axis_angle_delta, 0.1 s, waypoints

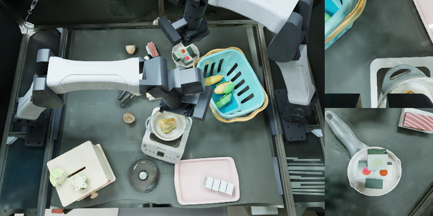R 283 -124 137, 3 7 -100, 85 52 6, 46. L 5 -30 118, -13 -35 -93, -93 36 -1, 4. Camera -184 0 768, 28 1 -96, -2 -100 -1

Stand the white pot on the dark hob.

right position: -0.1 0.0 0.0; rotation: -0.74 -0.58 0.33 0.1; gripper: 4.7
left position: -0.3 -0.9 -1.9; rotation: -0.15 0.06 0.99 0.7; gripper: 0.0
